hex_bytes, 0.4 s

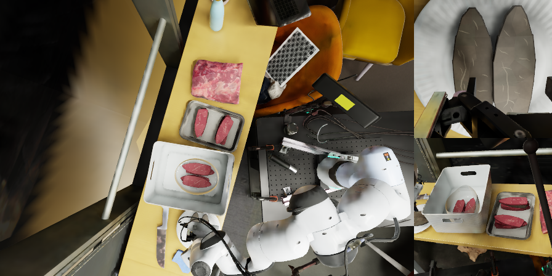R -32 1131 -439, -2 100 0, 98 2 -17, 81. Camera 1175, 0 100 3, 100 0 0

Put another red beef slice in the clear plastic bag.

9DB79F3017FC8017F6000
